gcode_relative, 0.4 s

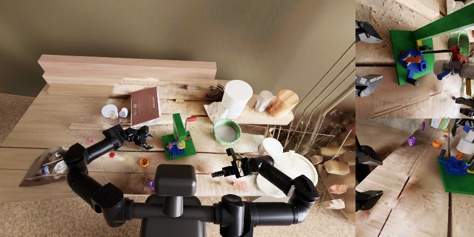R 269 -253 99, -4 70 -72, 32 -67 -67, 51. L 470 171 99, 7 -69 -72, -99 -10 0, 64. Camera -110 -7 1276, 56 0 -83, 4 -100 2

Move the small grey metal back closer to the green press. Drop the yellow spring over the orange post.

T1 G91 G1 X-6.2 Y-27.3 Z-2.8 A-5.7 B-5.5 C8.0 S51.4
T2 G91 G1 X-11.9 Y44.0 Z-0.5 A0.0 B-0.4 C11.0 S64.2
